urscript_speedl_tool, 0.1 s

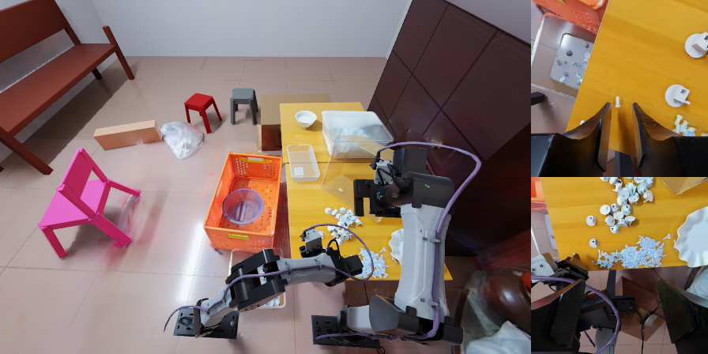R 308 564 314, 3 88 47, 100 -1 -6, 87. L 152 832 267, -22 70 68, 94 -4 35, 25. Camera 1371, -1 78 63, 100 1 0

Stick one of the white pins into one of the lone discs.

speedl(in_tool([0.000, 0.000, 0.000, 0.00, 0.00, 0.00]), a=5) # right
rq_move(0) # right
speedl(in_tool([-0.023, -0.009, 0.012, 0.12, -0.02, 0.11]), a=5) # left
rq_move(183) # left
